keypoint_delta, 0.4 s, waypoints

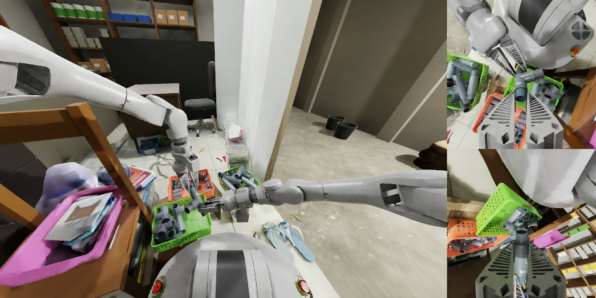R -99 562 364, -89 44 11, -29 -39 -87, 36. L -152 490 413, 8 99 -10, -72 -2 -69, 30. Base. Camera 759, 0 54 84, 100 0 0

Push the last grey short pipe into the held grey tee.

R501501500489485469510513532 L507507495521501521479500480 B500500500
